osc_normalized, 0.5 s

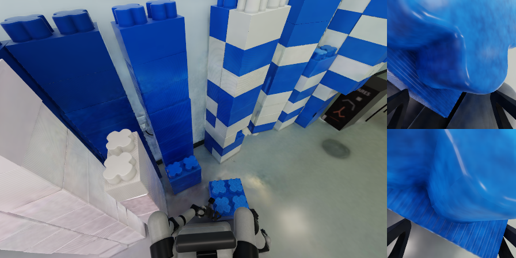R 240 -390 120, 67 15 -73, 47 -85 25, 90. L 245 -140 162, -6 -73 -68, -54 -55 64, 90. Camera -51 25 1546, 67 -3 -75, -7 -100 -3

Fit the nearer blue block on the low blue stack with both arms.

[-0.011, 0.106, -0.022, 0.048, 0.008, 0.051, -1.00, 0.001, -0.094, 0.057, -0.074, 0.006, -0.002, -0.99]
